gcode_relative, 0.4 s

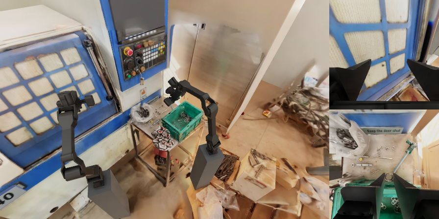R 409 -214 181, 36 20 -91, 49 -87 0, 15. L 357 398 414, 95 -1 -32, -1 -100 1, 86. Camera -464 99 1047, 67 -19 -72, -28 -96 0

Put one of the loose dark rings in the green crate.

T1 G91 G1 X-82.7 Y-26.8 Z-41.0 A-1.4 B2.5 C1.0 S0.0
